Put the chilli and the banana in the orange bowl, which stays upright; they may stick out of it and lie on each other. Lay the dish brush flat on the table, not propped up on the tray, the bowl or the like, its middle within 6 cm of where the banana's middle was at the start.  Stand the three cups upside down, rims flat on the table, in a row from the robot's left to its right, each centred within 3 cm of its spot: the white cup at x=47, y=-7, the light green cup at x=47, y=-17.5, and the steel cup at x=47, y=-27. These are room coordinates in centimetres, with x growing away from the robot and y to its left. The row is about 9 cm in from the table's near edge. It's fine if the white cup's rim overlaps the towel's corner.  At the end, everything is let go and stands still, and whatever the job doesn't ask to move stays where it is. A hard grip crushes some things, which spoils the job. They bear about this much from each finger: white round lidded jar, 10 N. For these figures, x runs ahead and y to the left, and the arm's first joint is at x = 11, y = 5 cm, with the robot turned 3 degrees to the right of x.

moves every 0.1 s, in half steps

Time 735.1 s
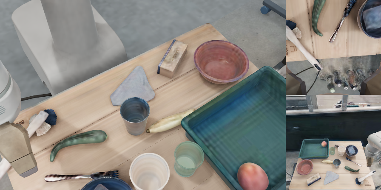C557 R440630307504599491449510586162e380526380

R512520512500490500500
R525540526500480502500
R530548533503456504489
R532544533503436504489
R527538528501428504485
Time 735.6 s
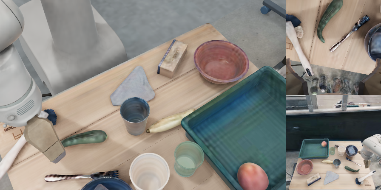C557 R445638313505600493425508566151e381528378

R523534526501424504490
R520530523501424504486
R520528521501424504490
R520526519501424504486
R520524521501424504490
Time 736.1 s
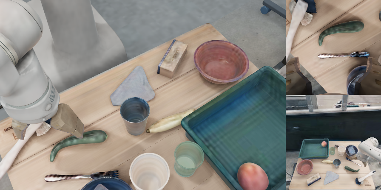C557 R451646319504600496400504492126e381532375

R520524521501424504485
R520524521501424504490
R520524521501424504486
R518524519501424504490
R518526519501424504486
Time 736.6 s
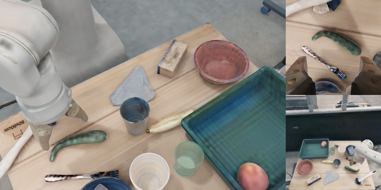C557 R455651323502600499431501427104e383535371

R518526521500424502490
R520526521500424502486
R520526519500424502490
R520528519500428502487
R518532519500434502491
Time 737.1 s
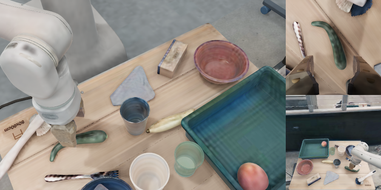C557 R459658328500600499495499400082e386538368

R515538516500452502493
R510540510500468502500
R503526506500484500500
R501510504
hold
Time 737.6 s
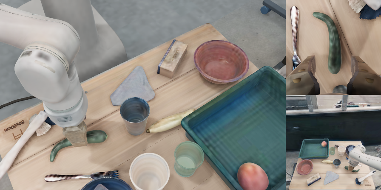C557 R461663330500600499515499401077e388541365

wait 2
R500524500
R500544500
R499558504
R500562502
R498552502
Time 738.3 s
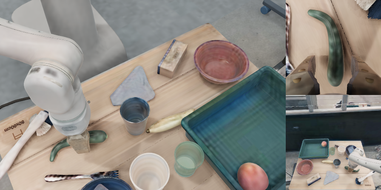C557 R461675330500600499515499401077e389547361

R498538502
R500520502502502502460
R500508502502502502460
R502502500500500500460
R498504502500500500475
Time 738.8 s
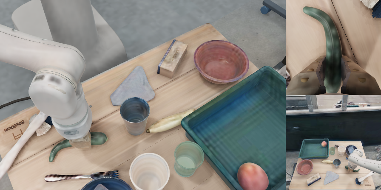C557 R461678330500600499514499401033e390549359

R498502502500500500485
R498502502500500500487
R498502502500500500487
R498502502500500500487
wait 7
R501476504
R501448504
R512406500500506498490
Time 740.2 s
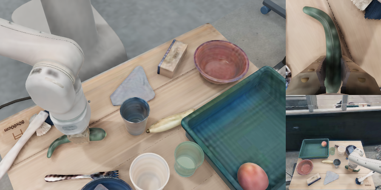C557 R461672331499600501513501401032e389546362

R521384502499512496490
R543380513499528494490
R559384526503540491490
R582410541506550489490
R593436547506562489490
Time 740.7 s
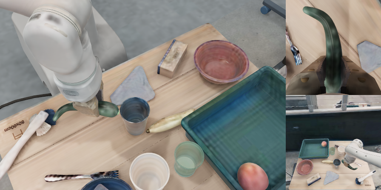C557 R474647339506600504476505403032e390534369

R599464556510564490490
R602480560514564489490
R600492562517564491490
R600498562519564493490
R600500564522564496490
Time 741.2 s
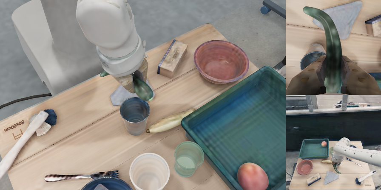C557 R499644354517598511424521439032e402534364

R601500566524564496490
R603498565524562498490
R598500564526562500490
R601500566529560501490
R599502566529560503490
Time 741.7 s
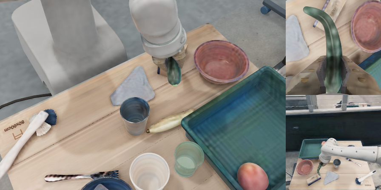C557 R523645370527594521404527501032e418539357

R601502568531560505490
R597504566532560507490
R597510566532558509490
R599512568532554509490
R597520566530548509490
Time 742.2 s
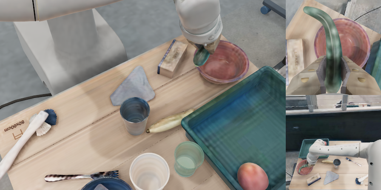C557 R547648388534588532419510558032e438546353

R594528561528542509490
R573534548517524507490
R555534535507510503490
R529518515
R511504504
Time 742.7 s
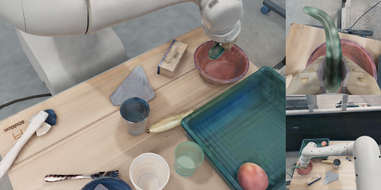C557 R560655397536586536430499571031e454552351

R505498495
R506496497
R506496497
R506496497
R504496497
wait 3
R502524500
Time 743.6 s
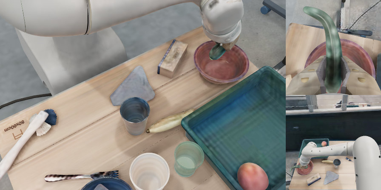C557 R561656397537586535430500571031e454553351

R502548500
R496566503
R494566503
R494550503
R494534503
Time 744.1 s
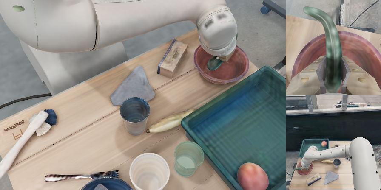C557 R561668397537586535430501571031e457559349

R496518503502500502518
R496512503502500502518
R498506500500500500512
R498504500
R496504501
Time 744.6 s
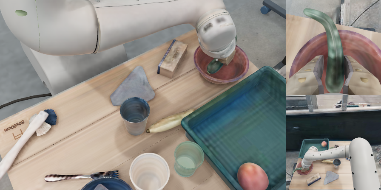C557 R562670397537586536430500571048e458561349

R496504501
hold
hold
hold
R488474490
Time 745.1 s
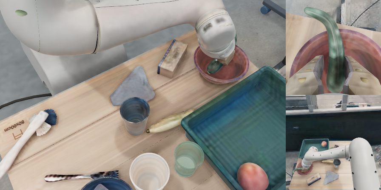C557 R561670397536586536430500571048e456560349

R478448479
R454428459499506506500
R432426447498510513500
R426438422495516519509
R426450403492520524509
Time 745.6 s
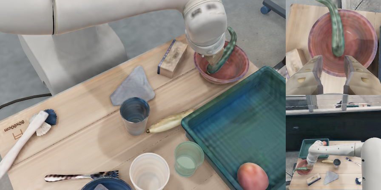C557 R545655383528591532436493577054e443548351

R429460393490522524510
R428464391490522524506
R428470389488522522508
R430474386485522521506
R430486386485522519509
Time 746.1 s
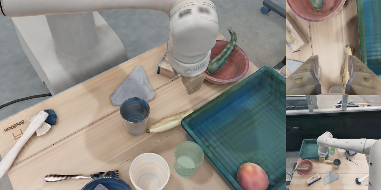C557 R526648355512598518455490589068e434540354

R430496386485522517506
R444536410486516515506
R460570434488512510500
R483578472495506505500
R495568497
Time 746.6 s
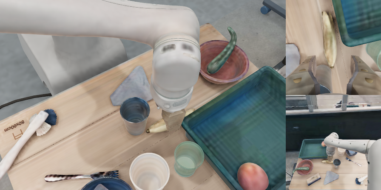C557 R515660338505600507466495594075e433542352

R501538504
R498514502
hold
hold
R502520502
R502542502
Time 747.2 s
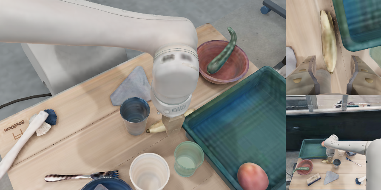C557 R515666338505600507466495594075e435546351

R501558506
R501560506
R501548508
R501536506
R501520504500500500460
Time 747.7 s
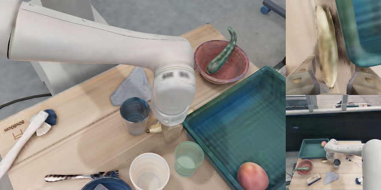C557 R516678339505600507466495594068e438552348

R500510502500500500460
R498504502500500500460
R499504504502500502476
R497502505502500502483
R497502505500500500484
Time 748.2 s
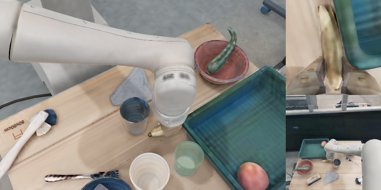C557 R516678339505600507466495594034e438552348

R499502504500500500485
R497502505
R497502505
R499502504
R499502504
R498502502
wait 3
R502480512
R506456521
R517422528
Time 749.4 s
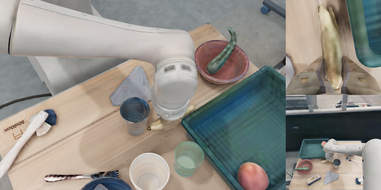C557 R516674343503600508466494594034e438549349

R524400532499498496490
R534390545501496494490
R543386551503494493490
R567414561506488487490
R591440567509482480490
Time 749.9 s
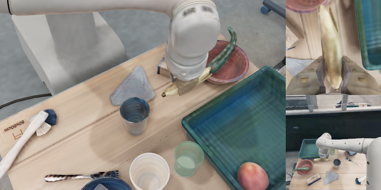C557 R526651358509599513459491591034e438539355

R602468572510478476490
R610482570510476474490
R608492575508474474490
R609494577503474473490
R593516569501480480490
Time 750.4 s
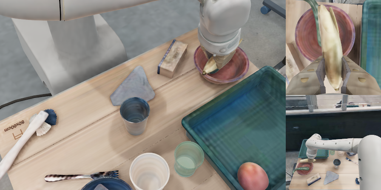C557 R552649377525594524438497579034e449545353

R582536563500488486490
R561540548501494492490
R545536537
R524520512
R513502502
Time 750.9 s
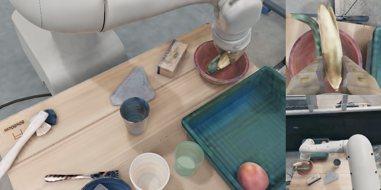C557 R563658387528593526434499575034e460551353

R507494493
R507494493
R507494493
R505496493
R503496495
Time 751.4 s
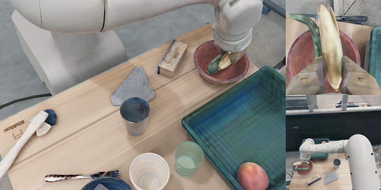C557 R563658387529592525435500576034e460551353

R502496498
hold
hold
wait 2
R500520500
R500540500
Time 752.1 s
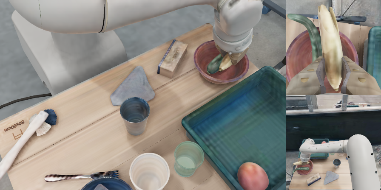C557 R564659386530592525435501576034e460552353

R496544503
R497532505
R499518504500500502516
R497512505500500502516
R499506504500500502511
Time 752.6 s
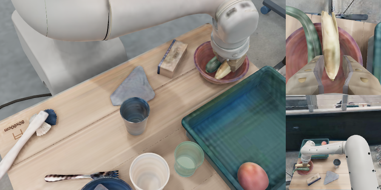C557 R564664386529592525435500576048e462555352

R496506503
R496506503
R496504503
R498504502
R498504502
hold
R491476493
